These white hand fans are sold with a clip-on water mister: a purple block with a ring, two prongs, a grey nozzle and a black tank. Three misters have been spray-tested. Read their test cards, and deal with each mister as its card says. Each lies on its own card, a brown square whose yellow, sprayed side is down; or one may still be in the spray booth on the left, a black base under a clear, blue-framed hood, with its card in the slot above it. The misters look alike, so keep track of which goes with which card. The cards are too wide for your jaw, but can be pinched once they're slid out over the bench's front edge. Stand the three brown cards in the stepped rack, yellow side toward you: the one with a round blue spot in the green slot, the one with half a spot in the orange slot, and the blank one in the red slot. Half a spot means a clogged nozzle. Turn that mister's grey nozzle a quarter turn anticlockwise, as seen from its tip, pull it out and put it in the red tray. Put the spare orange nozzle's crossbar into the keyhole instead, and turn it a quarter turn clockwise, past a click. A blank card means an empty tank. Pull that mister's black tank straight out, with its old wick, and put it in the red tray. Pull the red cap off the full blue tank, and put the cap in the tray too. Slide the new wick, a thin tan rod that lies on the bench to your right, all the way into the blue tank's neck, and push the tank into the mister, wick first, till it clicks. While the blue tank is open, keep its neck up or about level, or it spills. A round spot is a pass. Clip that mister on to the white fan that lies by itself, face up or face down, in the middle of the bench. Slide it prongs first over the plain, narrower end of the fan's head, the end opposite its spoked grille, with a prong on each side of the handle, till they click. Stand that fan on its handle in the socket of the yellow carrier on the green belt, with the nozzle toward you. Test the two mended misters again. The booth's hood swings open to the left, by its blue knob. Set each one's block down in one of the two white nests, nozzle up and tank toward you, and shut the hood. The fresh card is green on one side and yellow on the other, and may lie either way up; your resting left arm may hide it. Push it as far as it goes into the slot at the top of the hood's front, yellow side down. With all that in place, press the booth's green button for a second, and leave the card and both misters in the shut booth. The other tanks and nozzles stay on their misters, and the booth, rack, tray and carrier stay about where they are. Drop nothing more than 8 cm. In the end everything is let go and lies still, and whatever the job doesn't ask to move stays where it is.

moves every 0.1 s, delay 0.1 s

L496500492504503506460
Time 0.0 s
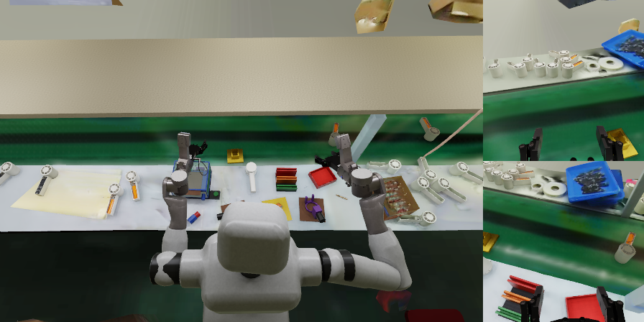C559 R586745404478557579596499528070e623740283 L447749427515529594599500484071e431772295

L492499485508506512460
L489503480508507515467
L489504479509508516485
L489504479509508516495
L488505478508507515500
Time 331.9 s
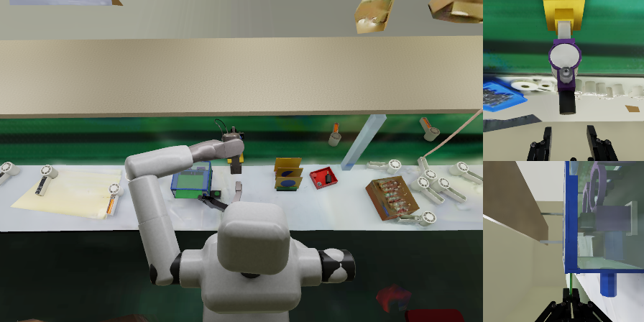C559 R448786374408500540500600500003e568773294 L488749435496570571400502492046e424678347

R501502509
R501502508
R501502507
R502502507e503498509
R502502507e504498510
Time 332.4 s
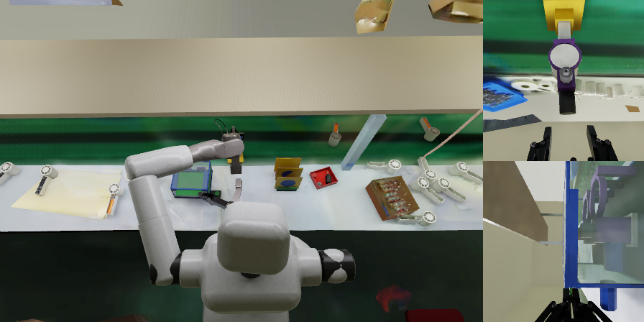C559 R448786378408500540500600500003e567772297 L488749435496570571400502492046e424678347

R502503507
R502502508
R502502506
R502502505
R501502504
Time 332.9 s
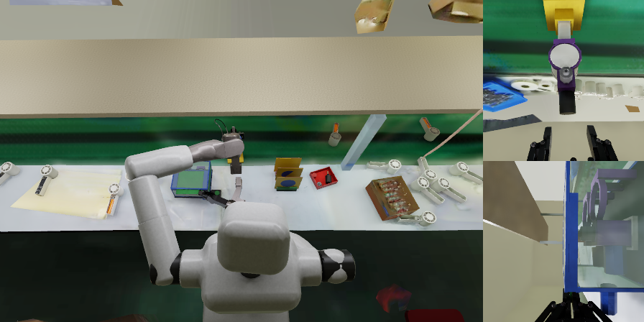C559 R448786379408500540500600500003e568772300 L488749435496570571400502492046e424678347

R501502504
R502502504
R502502504
R502502504
R502502504
R502502504
R502502504
R502502504
R502502504
R502502504
R502502502
R502502501
R502502501500501499514
R501502501500501499514
R501502501500500500510
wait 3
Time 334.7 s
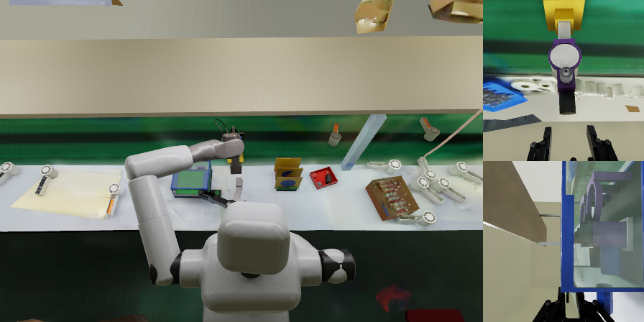C559 R448787380408501540501600500014e568772300 L488749435496570571400502492046e424678347

hold
hold
hold
hold
R512498491 L497507492498504505460
R524497482 L494514485496509509460
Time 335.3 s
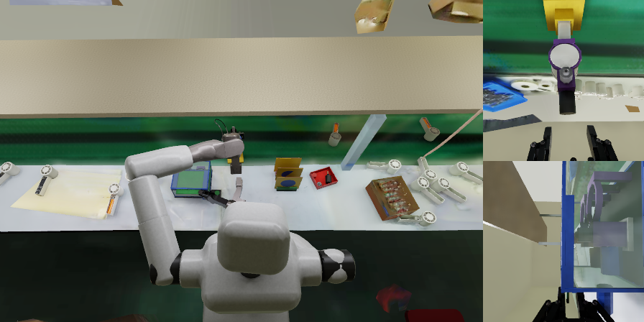C559 R449787379408501540501600500014e569772299 L488750435496570571400501493040e423678347

R523497482 L492513486497509508467
R523489489 L491511487497507507487
R527480494 L492513485496508508500
R530476496 L492514485496509508500
R530478496 L492513485496509508500
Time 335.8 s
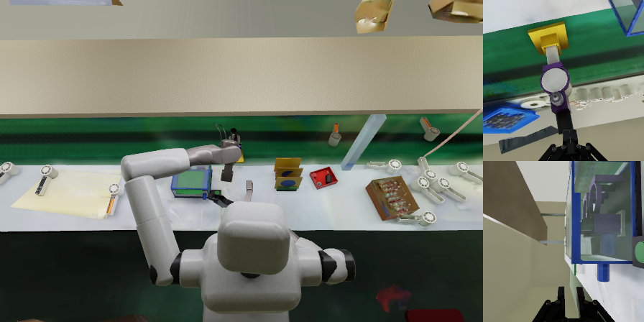C559 R462782373408501540501600500015e581771292 L485756427496574567401486510000e421676345

R531479496 L492513485496509509500
R532480496e533487496 L492513485497509509500
R520487497e522491499 L494508491498505505500
R520489497 L494508491497505505500
R528486497 L493511488497507507500
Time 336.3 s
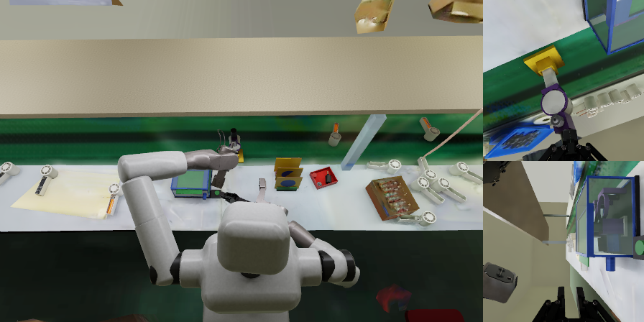C559 R475774372408501540501600500015e594766289 L482762421495577564407474525000e420675344

R534485497 L492514485497508508500
R521490497 L495509490497505505500
R521492496 L494508491497505505500
R529491495 L493510488497508507500
R536492497e532474495 L492514485496509508500
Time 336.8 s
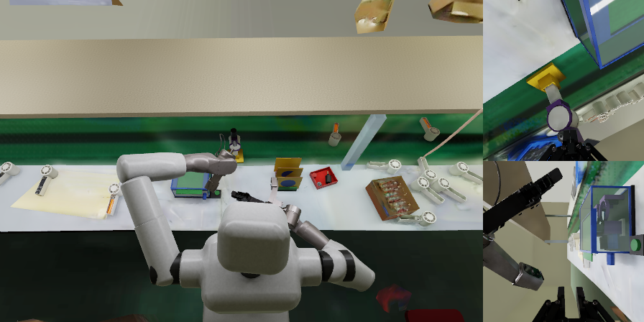C559 R489769370408501540501600500015e604760285 L479767415494579561414465537000e419674344

R521495497e521482499 L495509491498505505500e496506500
R522498497 L495508491498505505500e495507501
R529497495 L495512486496507507500
R536500496 L494514484496508508500
R522500496 L496509490498506505500
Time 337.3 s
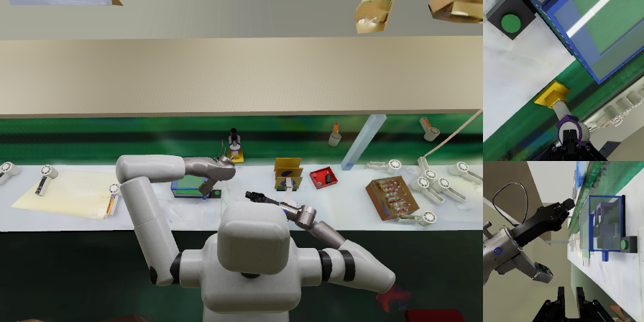C559 R506768369408501540501600500015e615750283 L476773408491581558426456551000e418675344

R507500497 L494512486496508507500
R499498497 L490517481495511511500e496508502
R498497498 L489521477494513513500e496511503
R498497498 L491523475493513512500
R498497498 L491520477494512511500
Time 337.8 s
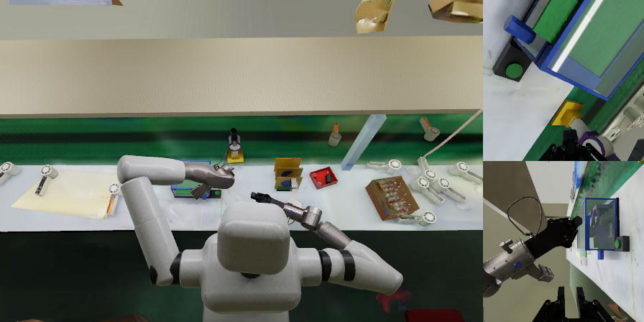C559 R508769368409502540502600500015e618747281 L471781400487584553447449567000e418678345

R498497498 L492517480495511510500
R498497498 L493514484496509508500e498510503
R499497498 L496509490497504504500e495511502
R499498499 L499509493498502502500
L499509495499503502500
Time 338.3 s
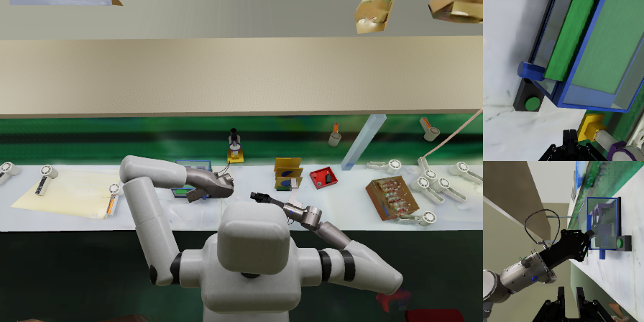C559 R508768368408501540501600500015e618747281 L468787393483585551462447576000e418680346

L497510494499503503500
L497509494498502503500
L498507495498502502500
L498507497499502502500
L497507497499502502500
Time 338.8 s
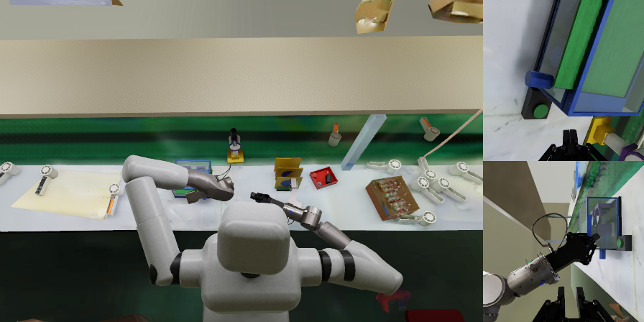C559 R507768368408501540501600500015e618747281 L468790391482585550467447578000e419682347

L498507496499502502500e498508502
L498504498e497507501
L500502499
hold
hold
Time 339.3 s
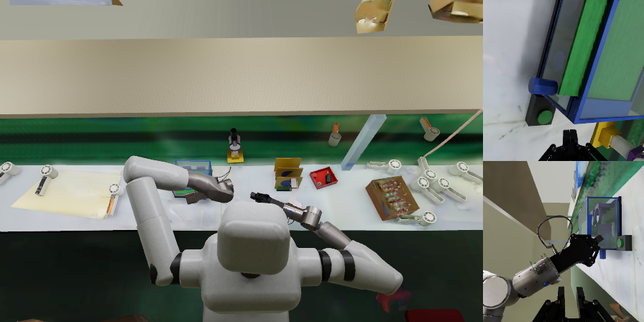C559 R507768368408501540501600500015e618747281 L467792390482585549470447580000e419684347

L501511500
L501519499
L500516498
L499514499
L500513500
L500514498e499516502
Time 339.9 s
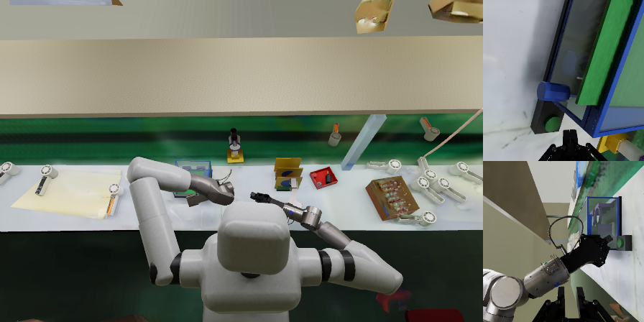C559 R507768368408501540501600500015e618747281 L467799390482585550470447579000e421688349

L500511499e497515502
L500507499
L500505500
L500505501
L500506501
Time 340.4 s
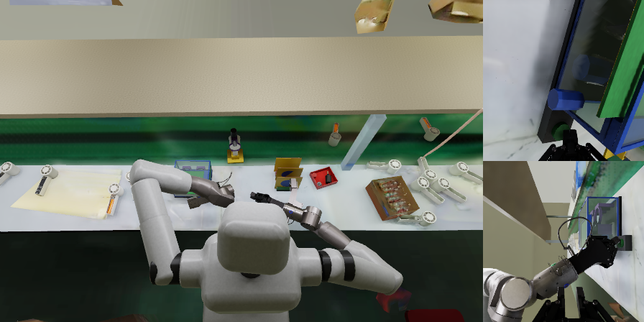C559 R507768368408501540501600500015e618747281 L468803390482585549470447579000e420693350

L500506500
L499506499
L499507499e497510500
L499507498e497509500
L498507496
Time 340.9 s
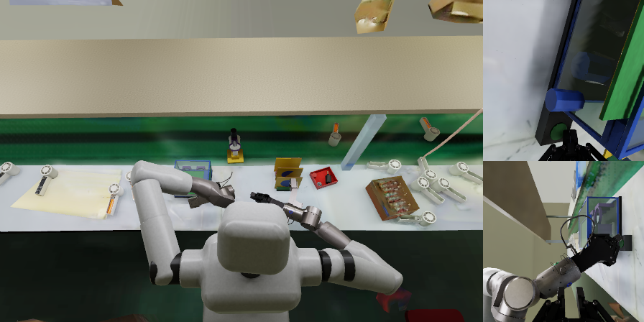C559 R507768368408501540501600500015e618747281 L468804391482584551471446579000e420695350

L498506495
L498506494
L498506494
L498506494
L498506494
L498506494
L498506494
L498506494
L498506494
L498506494
L498506494
L498506494
L498506494
L498506494
L498506494
L498506494
L498506494
L498506494
L498506494
L498507494
L498506494
R500500500500500500540 L499492492
R500500500500500500540 L500477490
R500500500500500500540 L502475495
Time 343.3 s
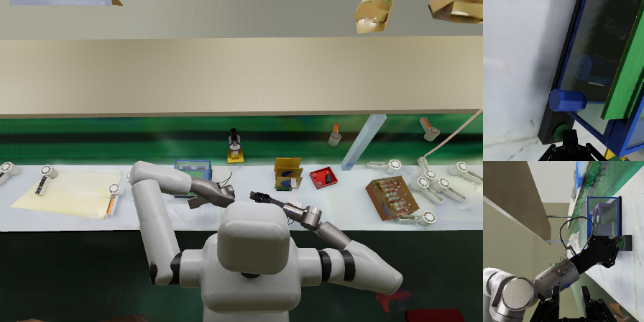C559 R507768368408501540501600500038e618747281 L468802389481585549470447580000e419694349

R500500500500500500523 L502473493501500500540
R500500500500500500511 L501473486500500500540
L503473487501501500540
L502479488501501500540e501477494
L502484489501501500528e503479495
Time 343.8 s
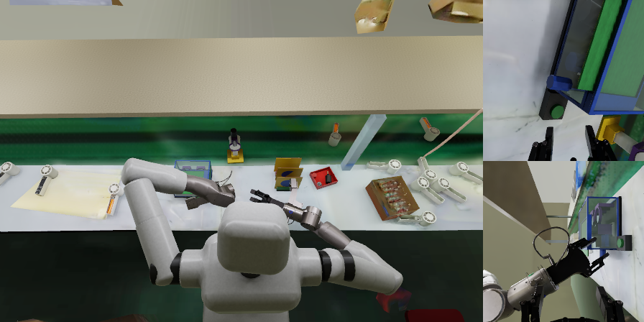C559 R507768368408501540501600500070e618747281 L468790383481585549470447580049e417685347

L500487491500500500514
L500490492
L500491494
L500492495
L500493496
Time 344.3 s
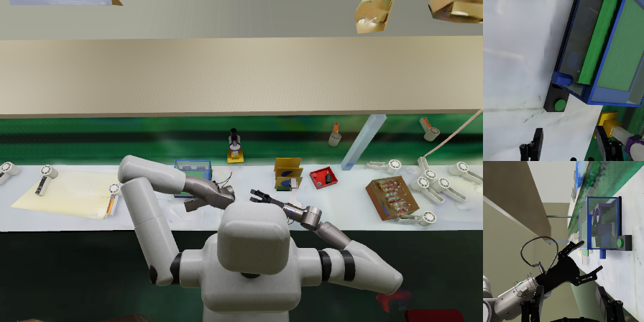C559 R507768368408501540501600500070e618747281 L468784379481585549470448580069e417679345

L501494496
L501494495e504490498
L501494496e504490498
L499497498
hold
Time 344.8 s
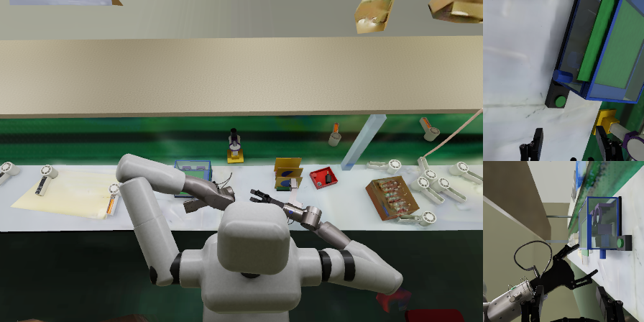C559 R507768368408501540501600500070e618747281 L469782377482585549470447579069e417676344

hold
hold
hold
hold
hold
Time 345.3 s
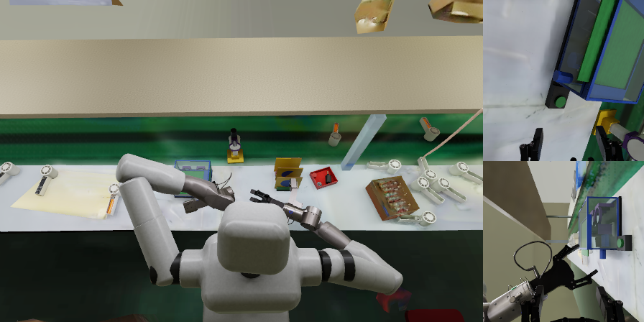C559 R507768368408501540501600500070e618747281 L468782377482585549470447580069e417676344

hold
hold
hold
hold
hold
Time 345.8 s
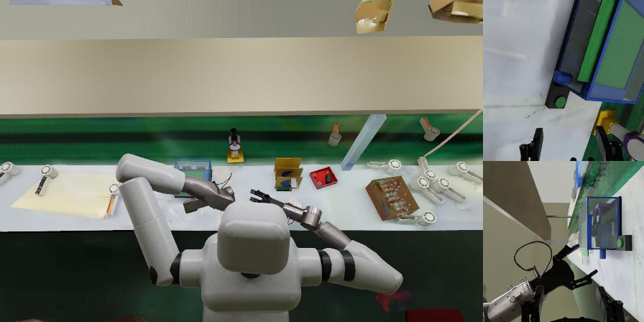C559 R507768368408501540501600500070e618747281 L468782377482585549470447580069e417676344

hold
hold
hold
hold
hold
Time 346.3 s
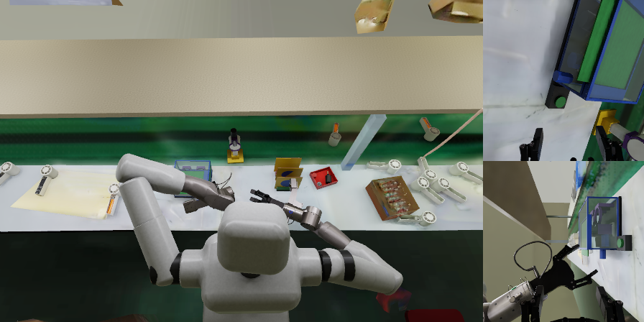C559 R507768368408501540501600500070e618747281 L468782377482585549470447580069e418676344

done
